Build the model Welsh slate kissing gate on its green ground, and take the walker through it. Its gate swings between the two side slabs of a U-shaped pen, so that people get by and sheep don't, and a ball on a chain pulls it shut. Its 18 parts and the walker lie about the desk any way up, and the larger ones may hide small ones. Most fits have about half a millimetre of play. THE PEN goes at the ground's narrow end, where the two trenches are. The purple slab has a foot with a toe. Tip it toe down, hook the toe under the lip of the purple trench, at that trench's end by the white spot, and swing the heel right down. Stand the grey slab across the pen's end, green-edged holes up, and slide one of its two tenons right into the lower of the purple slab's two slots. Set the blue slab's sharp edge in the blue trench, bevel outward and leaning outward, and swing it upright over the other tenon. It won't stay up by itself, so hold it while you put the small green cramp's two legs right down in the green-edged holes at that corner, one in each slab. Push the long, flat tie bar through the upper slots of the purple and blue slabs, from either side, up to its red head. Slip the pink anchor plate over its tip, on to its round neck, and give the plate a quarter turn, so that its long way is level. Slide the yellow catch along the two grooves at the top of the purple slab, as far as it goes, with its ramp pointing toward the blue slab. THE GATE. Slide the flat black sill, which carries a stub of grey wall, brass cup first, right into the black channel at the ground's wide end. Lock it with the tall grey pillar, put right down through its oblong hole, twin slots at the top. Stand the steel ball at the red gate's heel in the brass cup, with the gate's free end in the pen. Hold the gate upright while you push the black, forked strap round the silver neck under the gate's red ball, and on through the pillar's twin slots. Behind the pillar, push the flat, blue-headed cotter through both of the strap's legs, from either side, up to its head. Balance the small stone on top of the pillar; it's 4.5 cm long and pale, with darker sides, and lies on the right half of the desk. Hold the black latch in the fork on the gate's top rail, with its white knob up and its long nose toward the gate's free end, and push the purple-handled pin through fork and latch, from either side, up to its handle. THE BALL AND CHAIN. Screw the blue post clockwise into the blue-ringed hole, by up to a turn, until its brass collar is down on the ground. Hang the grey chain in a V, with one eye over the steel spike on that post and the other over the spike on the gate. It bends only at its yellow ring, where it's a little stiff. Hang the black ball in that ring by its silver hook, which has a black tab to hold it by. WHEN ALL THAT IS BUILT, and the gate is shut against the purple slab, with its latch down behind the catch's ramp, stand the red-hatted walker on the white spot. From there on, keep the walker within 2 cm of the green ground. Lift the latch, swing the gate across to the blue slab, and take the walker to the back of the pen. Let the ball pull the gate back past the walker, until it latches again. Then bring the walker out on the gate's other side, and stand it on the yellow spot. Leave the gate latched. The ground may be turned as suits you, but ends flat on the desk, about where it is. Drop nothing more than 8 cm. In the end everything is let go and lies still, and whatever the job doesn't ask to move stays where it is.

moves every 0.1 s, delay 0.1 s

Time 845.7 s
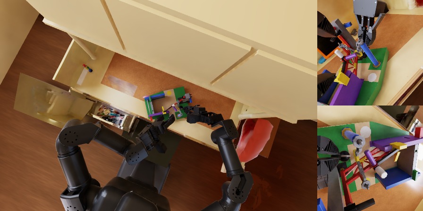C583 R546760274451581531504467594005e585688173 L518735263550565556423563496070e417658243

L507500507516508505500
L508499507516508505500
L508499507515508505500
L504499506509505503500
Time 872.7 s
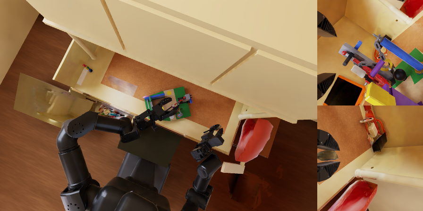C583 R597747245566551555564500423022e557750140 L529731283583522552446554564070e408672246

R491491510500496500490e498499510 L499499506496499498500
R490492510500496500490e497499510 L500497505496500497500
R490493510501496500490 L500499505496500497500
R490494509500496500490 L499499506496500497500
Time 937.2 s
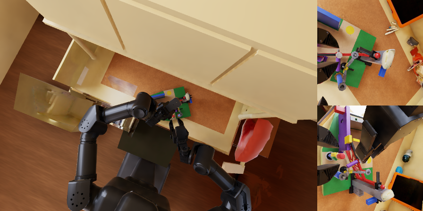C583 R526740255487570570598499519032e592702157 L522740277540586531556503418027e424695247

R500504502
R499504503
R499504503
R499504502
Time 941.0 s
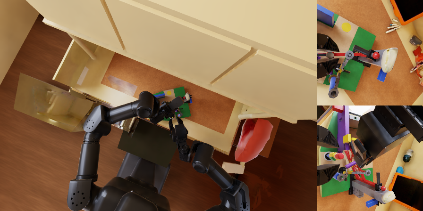C583 R526742257487570570598500519032e591703158 L526748279539587531557503418012e428697246

L500500500500500500488
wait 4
L500500500499500502490
L500500500498500503490
L501500501497500504490
L501500501497499505490
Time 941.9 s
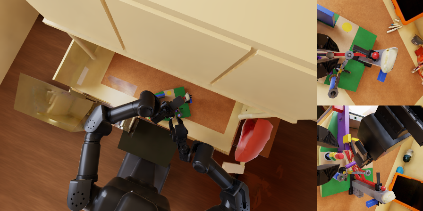C583 R526742257487570570598500519032e591703158 L526748280537588529557503418012e430696246

L501500501497499504490
L501500501497500504490
L500500501497500504490e512482499
L501499501498500504490e512480499
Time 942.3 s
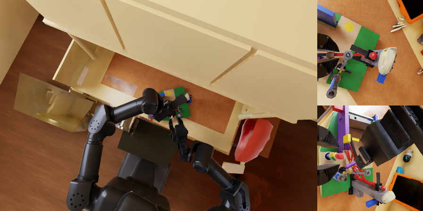C583 R526742257487570570598500519032e591703158 L527748280532592525557503418012e436692246

L499499503499503503490
L498499504500506502490
L497499506500507501490
L497499506500508501490
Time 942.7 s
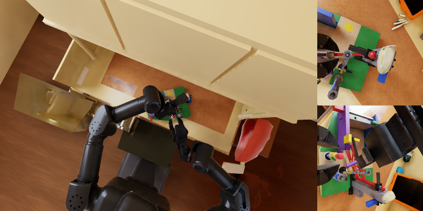C583 R526742257487570570598500519032e591703158 L526748280530593521551503414013e438686245

L497499506500508501490e498482501
L498499505500508500490e497480501
L496499508501508501490
L497499507501508501490
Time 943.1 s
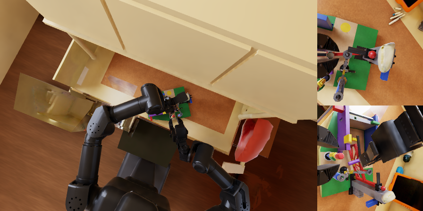C583 R526742257487570570598500519032e591703158 L525748282532593517540502408012e438681245

L498499506501508501490
L498499505500508500490
L498499506501508500490e497484499
L498499507501508501490e498484499
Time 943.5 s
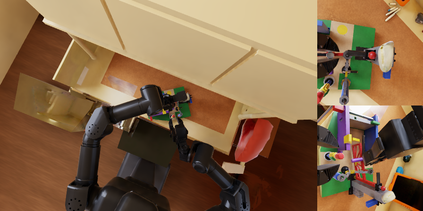C583 R526742257487570570598500519032e591703158 L524748284534593512529502404012e437677245

L498499508501509501490
L499499506500508501490
L499499506501508501490
L499499506501508500490
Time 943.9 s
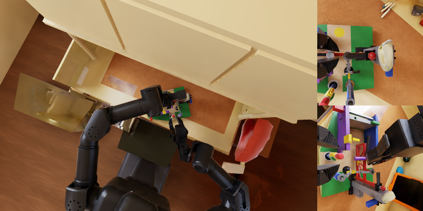C583 R526742257487570570598500519032e591703158 L524748287534594508516503401012e437673245

L499499506500508500490
L500499506500508500490
L500499504501504501490
L500499503500504501490
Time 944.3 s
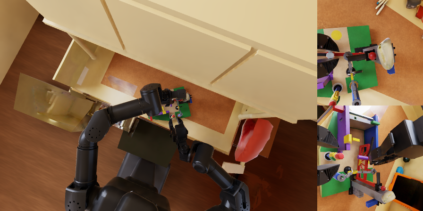C583 R526742257487570570598500519032e591703158 L523748289535594505505503400012e437671245

L500499504500506500490
L500499505501505500490
L500499504500504500490
L501499504500504500490
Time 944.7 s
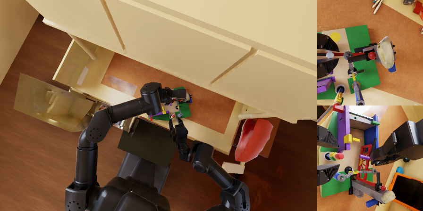C583 R526742257487570570598500519032e591703158 L523748290535594502497503400012e437671245

L501499504500503500490
L501499503500503500490
L501499503500504500490e501505501
L501499503500504500490e501506501
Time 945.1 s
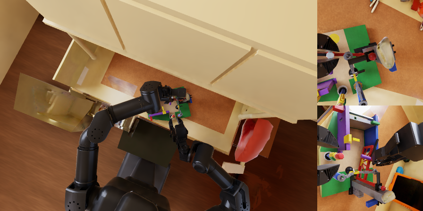C583 R526742257487570570598500519032e591703158 L523748291535594500491503400013e438671245

L501499502500503500490
L501499503500503500490
L501499503500503500490
L500499503500502498490
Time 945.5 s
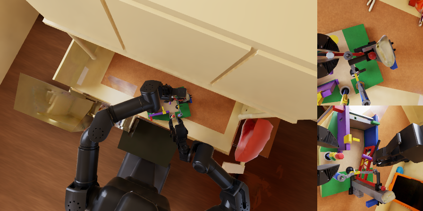C583 R526742257487570570598500519032e591703158 L524748292534594498485503401013e438673245

L500499502500501497490
L500499501499500496490
L500499500499499496490
L500499500499499496490
